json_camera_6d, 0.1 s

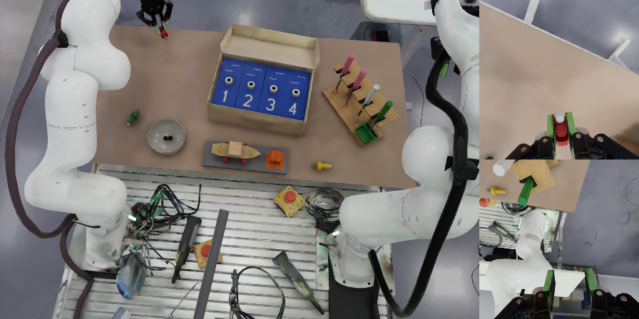R 530 -224 929, 7 77 63, 98 -17 11, 41. L -287 -479 1359, 15 65 74, 89 -41 18, 14. Camera 1162, 1 -37 -93
{"right": {"position": [0.530, -0.224, 0.929], "rotation": [-0.192, -0.610, 0.768, 0.979, -0.175, 0.107], "gripper": 0.041}, "left": {"position": [-0.287, -0.479, 1.359], "rotation": [-0.420, -0.636, 0.647, 0.895, -0.410, 0.178], "gripper": 0.014}}

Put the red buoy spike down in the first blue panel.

{"right": {"position": [0.530, -0.224, 0.929], "rotation": [-0.194, -0.610, 0.768, 0.979, -0.175, 0.108], "gripper": 0.040}, "left": {"position": [-0.289, -0.491, 1.317], "rotation": [-0.422, -0.634, 0.648, 0.894, -0.409, 0.182], "gripper": 0.000}}
